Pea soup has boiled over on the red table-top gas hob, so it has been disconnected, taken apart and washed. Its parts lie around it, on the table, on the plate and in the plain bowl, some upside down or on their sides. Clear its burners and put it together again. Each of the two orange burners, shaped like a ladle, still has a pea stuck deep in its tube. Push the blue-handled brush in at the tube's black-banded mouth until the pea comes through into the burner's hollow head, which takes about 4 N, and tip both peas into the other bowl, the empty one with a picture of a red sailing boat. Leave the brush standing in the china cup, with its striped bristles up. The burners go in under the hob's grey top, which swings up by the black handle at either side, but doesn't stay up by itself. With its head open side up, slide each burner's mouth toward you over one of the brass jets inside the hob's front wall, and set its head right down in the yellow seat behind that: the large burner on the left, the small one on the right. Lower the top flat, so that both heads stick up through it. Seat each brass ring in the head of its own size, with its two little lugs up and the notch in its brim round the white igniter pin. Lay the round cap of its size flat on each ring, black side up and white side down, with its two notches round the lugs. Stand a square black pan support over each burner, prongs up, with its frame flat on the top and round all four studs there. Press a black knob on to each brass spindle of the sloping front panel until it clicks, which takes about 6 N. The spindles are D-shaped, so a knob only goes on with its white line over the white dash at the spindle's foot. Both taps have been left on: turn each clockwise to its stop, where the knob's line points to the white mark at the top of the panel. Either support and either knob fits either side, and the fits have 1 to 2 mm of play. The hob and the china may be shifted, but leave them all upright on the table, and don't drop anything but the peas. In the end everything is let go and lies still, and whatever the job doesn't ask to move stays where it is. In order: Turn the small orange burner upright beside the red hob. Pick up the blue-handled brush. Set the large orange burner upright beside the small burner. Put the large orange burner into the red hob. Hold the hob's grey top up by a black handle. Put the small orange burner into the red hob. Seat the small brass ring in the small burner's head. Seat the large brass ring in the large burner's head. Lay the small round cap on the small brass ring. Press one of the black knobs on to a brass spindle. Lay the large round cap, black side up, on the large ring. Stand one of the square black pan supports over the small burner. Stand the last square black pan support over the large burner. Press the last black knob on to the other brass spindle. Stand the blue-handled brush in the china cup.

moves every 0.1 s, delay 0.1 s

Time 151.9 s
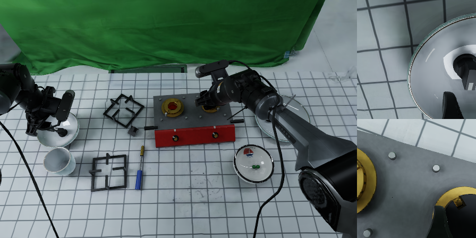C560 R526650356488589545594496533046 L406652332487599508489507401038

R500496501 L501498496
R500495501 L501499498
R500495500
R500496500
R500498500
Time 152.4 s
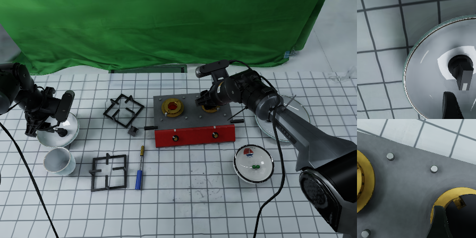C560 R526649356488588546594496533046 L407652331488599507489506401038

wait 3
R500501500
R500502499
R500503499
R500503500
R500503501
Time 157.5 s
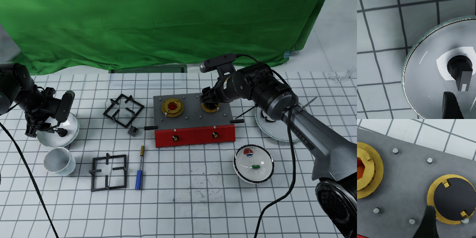C560 R527639352488588546594496533059 L407654331487599507488505401038

L497532501499502505500
L497522500499501503500
L498513499
L499507499
L499506498
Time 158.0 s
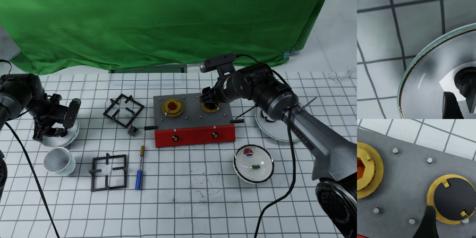C560 R527639352488588546594496533059 L406660331484598507487504401038

L500506498
L500506498
L500504499
L500503499
hold
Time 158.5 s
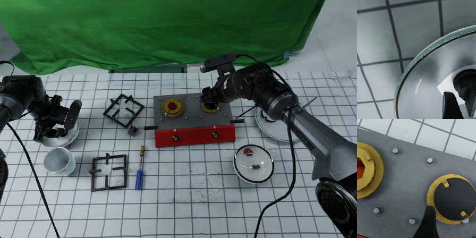C560 R527639352488588546594496533059 L406662331483598506486504401038

hold
hold
hold
L500500500500500500462
L500500500500500500462
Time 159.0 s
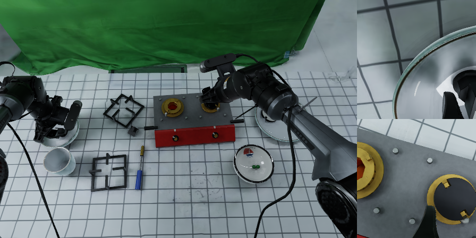C560 R527639352488588546594496533059 L406662331483598506486504401022

L500500500500500500478
L500500500500500500491
L500500500500500500492
L500500500500500500492
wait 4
R516507503498495496515 L501484500
R532514505495489493515 L502470500
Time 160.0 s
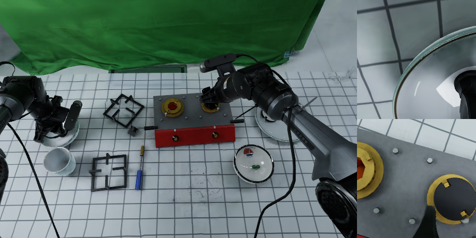C560 R528640352488588545594495534067 L406662331482598506486504401009

R552521505491481491508 L514460502501501503492
R563527505489476491500 L526456503502501506492
R565528502489471493500 L548467505505502510492
R563526499491469496500 L563477506507503513492
R559522496494467501500 L572484503511504514491
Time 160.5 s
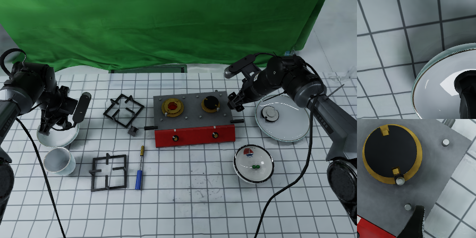C560 R552648353485594529578493562074 L420650333473596510482505402009

R556518494496466504500 L574487499513505513491
R552514493500466507500 L573488495515506511491
R549511491503467508500 L572487494517507509491
R537508492504473508500 L572488490517508507491
R528505494505478508500 L572488487517508505491
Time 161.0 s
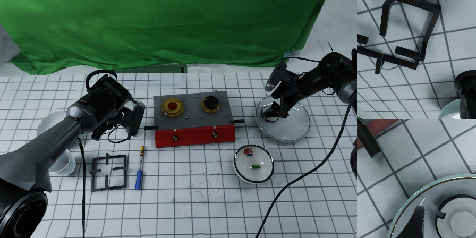C560 R574652350466592520545497589074 L451647330459586530469518407009

R514504497503487506500 L571490483517509503491
R504503498501492503500 L571491480517509503491
R499503499500497502500 L569491475517510501491
R498503500 L568491471516511499491
R498504500 L562497471515511498491
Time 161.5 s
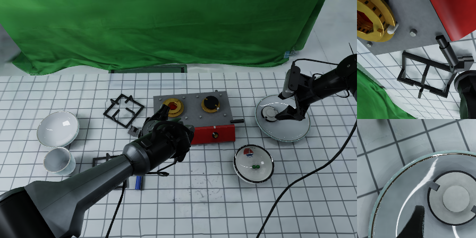C560 R577652349461590519536496593074 L483644321464575556454537420009

R498504500 L557502473514511496491
R499503500 L536512490510507497491
R500502500 L518519506506503498491
L504514511
L499506508
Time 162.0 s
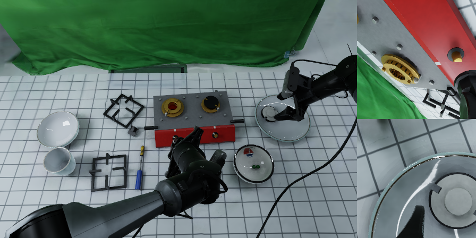C560 R576653349459590518535497594074 L498649316472568568447548430009

L498500505
L498498503
L498498503
L498498503
L498499502
L499499502
hold
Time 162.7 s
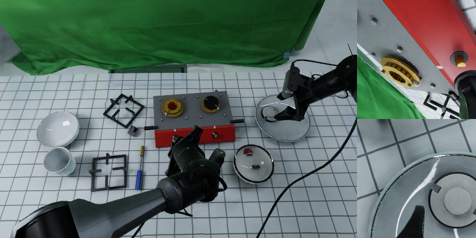C560 R577653349459590518535497594074 L498649317472568568447548430009

hold
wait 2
L500507506500498499491
L500514511500497498491
L500516513500497498491
L502512511
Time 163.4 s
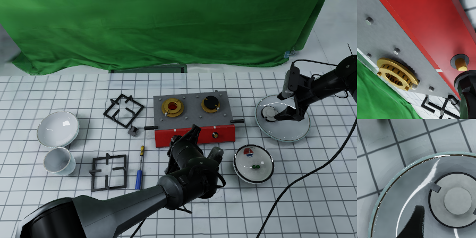C560 R577653349459590518535497594075 L496653319470568567449548429009

L502508509
L503506508
L503504506
L503504504
L502504504
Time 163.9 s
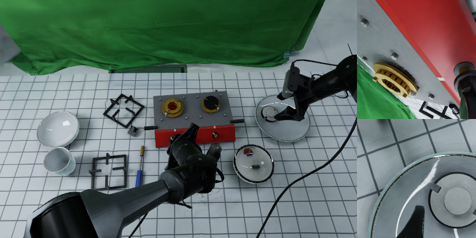C560 R577653349459590518535497594075 L496655321470568567451549428009

L502504504
L502504504
L502504504
L502504503
L501504503
hold
L501499499
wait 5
L500502502
L499506505
L500506505
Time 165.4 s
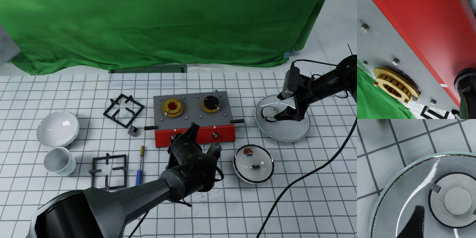C560 R577653349459590518535497594075 L497656322471568567450549428009

L498507505
L499504503500505504491
L500500501500509507491
L499500500499520515491
L499500500499529522491
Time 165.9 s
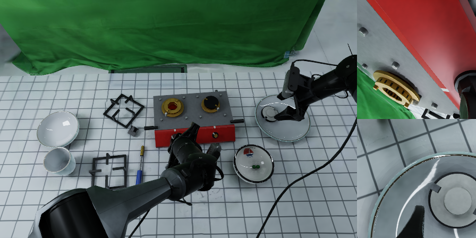C560 R577653349459590518535497594075 L497657323471567569444547431009

L499501501499535526491
L499501501499537528491
L499501501498538528491
L498501501498538528491
L498501501498536526491
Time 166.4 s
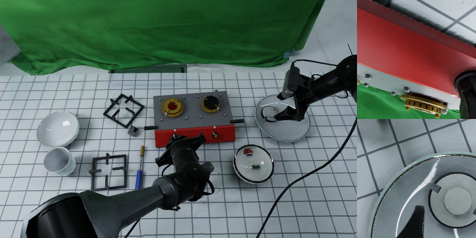C560 R577653349459590518535497594075 L497657323486561578407519468009

L498501501498533525491
L498501501499527521491
L498501501499523518491
L497501501500515512491
L497501501500510508491
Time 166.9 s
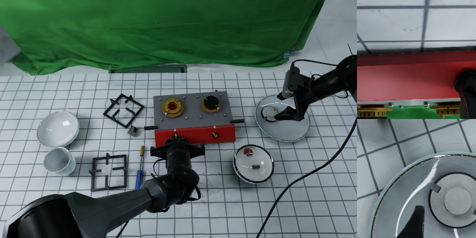C560 R577653349459590518535497594075 L497657323498561579400495501009

L497501501500505505491
L497501501500503503491
L497501501500499500491
L497501500500494496491
L497501500500494496491
